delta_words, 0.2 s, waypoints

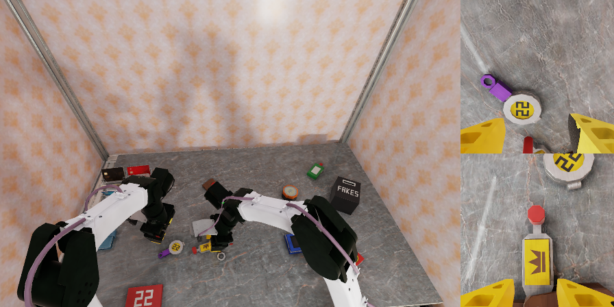R -73 755 318, -46 87 -16, -29 2 96, 31. L -228 717 341, 0 100 0, 24 0 97, 46. Camera 800, -1 72 69, 100 1 0

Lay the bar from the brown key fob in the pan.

R left 7 down 8 near 3 tipaway 0 close 1 L right 0 close 1
